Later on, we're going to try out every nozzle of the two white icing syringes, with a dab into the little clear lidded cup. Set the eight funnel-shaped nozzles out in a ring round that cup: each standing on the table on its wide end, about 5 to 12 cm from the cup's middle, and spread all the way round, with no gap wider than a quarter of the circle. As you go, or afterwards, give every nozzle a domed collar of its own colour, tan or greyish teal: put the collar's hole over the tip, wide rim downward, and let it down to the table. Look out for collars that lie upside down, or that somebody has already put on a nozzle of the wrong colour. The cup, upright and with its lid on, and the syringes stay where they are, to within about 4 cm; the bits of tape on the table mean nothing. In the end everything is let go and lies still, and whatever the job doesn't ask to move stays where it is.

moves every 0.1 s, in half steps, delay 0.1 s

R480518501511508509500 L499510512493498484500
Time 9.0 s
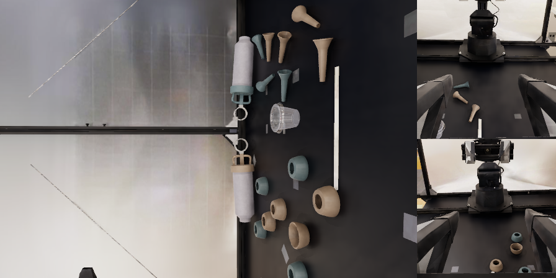C672 R419468291501494400400503499059 L421474211499501600600498501058

R460536501521514519500 L498522524486498471500
R446546502530520522500 L496528534483496461500
R440548500532520524500 L498522538483496459500
R448540499533516522500 L498518538483496459500
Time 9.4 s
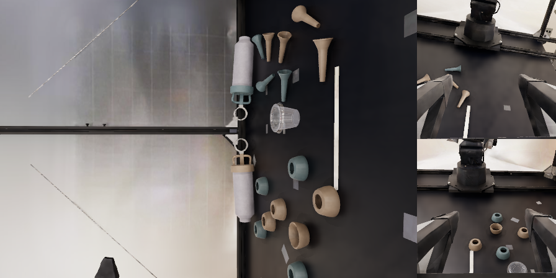C672 R413475291493507400401492507059 L420480214497510599598480505058

R454532499537514518500 L498518538485494461500
R454532497537512516500 L496518538486492463500
R450534497537512518500 L496518538485492461500
R446536498539512515500 L496518538487490459500
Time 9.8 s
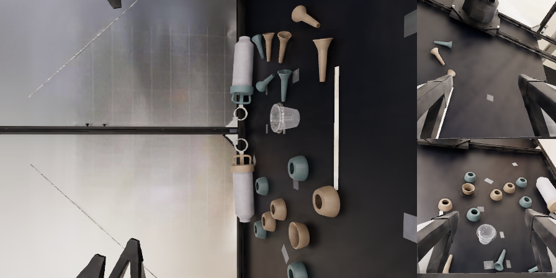C672 R404484291483528406403479512059 L420486220497522598589456513058

R446534500539510515500 L494516538488490463500
R448532499539508513500 L494518538488488463500
R448534499541508509500 L495516540488488463500
R448532497541508507500 L494516538488486463500
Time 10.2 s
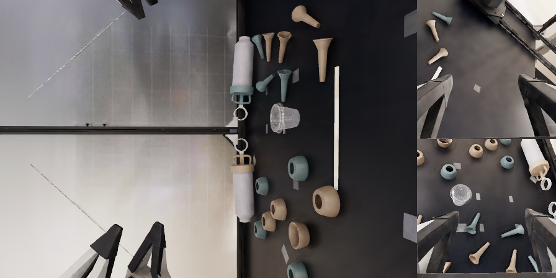C672 R394493292473552419406466509059 L419492227496534594570434526058

R448534497541506507500 L494516538490484463500
R448532499541504507500 L496508532482488469500
R448530499540502505500 L498504526472492476500
R448528499540502503500 L496506526474490474500
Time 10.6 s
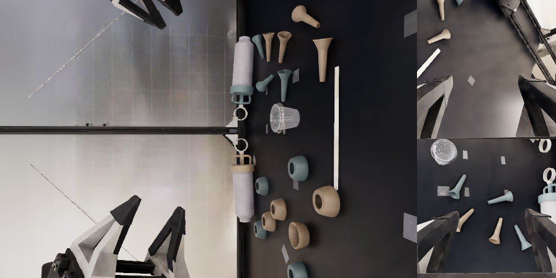C672 R387501292470568434408461503059 L419497231497544590555426539058

R448528499540502503500 L494508528480486471500
R450530499542500501500 L496510534486482471500
R450530499542500499500 L494512536488482469500
R448528499540498499500 L494514538490480469500
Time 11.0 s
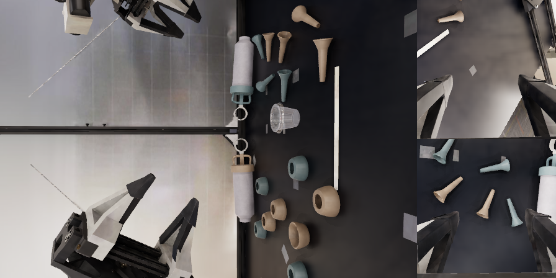C672 R379509293469584455408462492059 L418501235499557582534423554058

R446528500540498497500 L492514539490478467500
R446528500540498495500 L494512538490476467500
R448528499540498495500 L494512538492476466500
R448528501540496493500 L494512538492476468500
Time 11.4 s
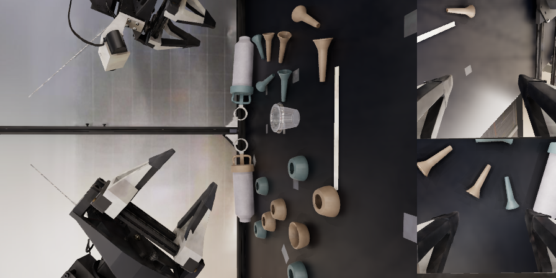C672 R370516293472594479407468480059 L418507241500565576507424564058

R448526499540496493500 L495512540492476468500
R448528501540496491500 L493510541492476468500
R448526499538496492500 L493512541492474468500
R448528499537496490500 L492512539492474468500
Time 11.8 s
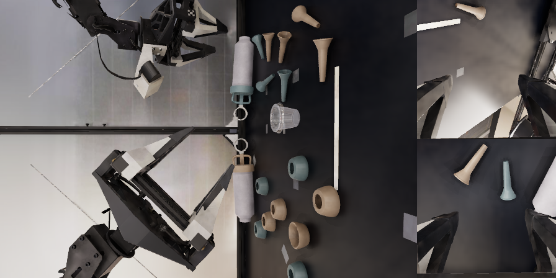C672 R362524294478597504407480470059 L417512247502570571481430569058

R446528500537496488500 L494510538494474468500
R448538503533496488500 L494508538494474470500
R452548501529496490500 L494508536494474470500
R466534500520498493500 L496500528497482480500
